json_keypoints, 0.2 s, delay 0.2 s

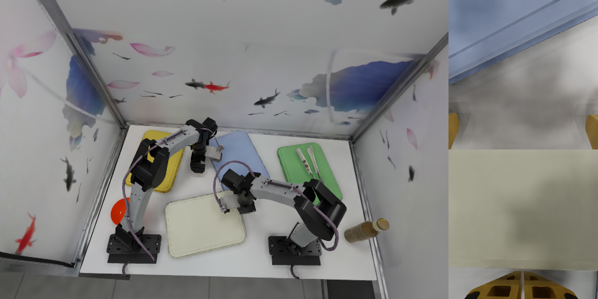R 149 -111 28, -1 3 -100, 98 22 0, 0. L 368 76 19, -1 1 -100, -100 6 1, 94. Camera -136 -27 979, 51 0 -86, 1 -100 1
{"right": {"points": [150.2, -114.3, 147.5, 139.6, -113.3, 27.6, 159.1, -108.9, 27.6]}, "left": {"points": [369.3, 74.4, 139.0, 311.5, 79.4, 19.5, 425.3, 72.5, 18.6]}}

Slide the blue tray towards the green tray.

{"right": {"points": [147.6, -118.4, 142.7, 137.1, -120.5, 22.8, 156.6, -116.1, 22.7]}, "left": {"points": [369.0, 73.6, 138.3, 311.2, 78.7, 18.8, 425.0, 71.6, 17.9]}}
